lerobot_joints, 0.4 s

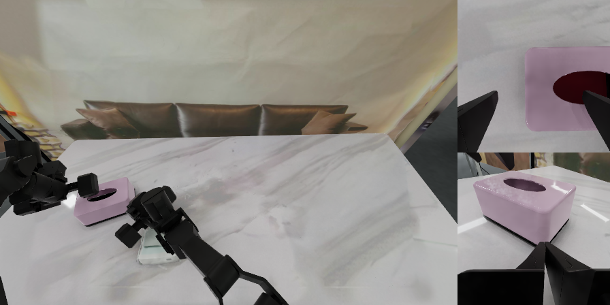R joints 44 146 107 15 -14 -5, 462 284 69, 48 79 -38, 85 -52 -1, 0. L joints 28 130 119 -56 3 6, 476 467 114, 37 14 -92, 36 -93 0, 86. Camera 157 -10 617, 71 0 -70, -1 -100 -1
{"right_j1.pos": 44.3, "right_j2.pos": 145.6, "right_j3.pos": 107.4, "right_j4.pos": 15.0, "right_j5.pos": -13.5, "right_j6.pos": -5.4, "right_grip.pos": 0, "left_j1.pos": 28.2, "left_j2.pos": 129.7, "left_j3.pos": 119.5, "left_j4.pos": -56.3, "left_j5.pos": 2.8, "left_j6.pos": 6.2, "left_grip.pos": 100}

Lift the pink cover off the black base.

{"right_j1.pos": 44.3, "right_j2.pos": 145.6, "right_j3.pos": 107.4, "right_j4.pos": 15.0, "right_j5.pos": -13.5, "right_j6.pos": -5.4, "right_grip.pos": 0, "left_j1.pos": 28.0, "left_j2.pos": 130.1, "left_j3.pos": 118.5, "left_j4.pos": -54.8, "left_j5.pos": 2.4, "left_j6.pos": 5.8, "left_grip.pos": 100}
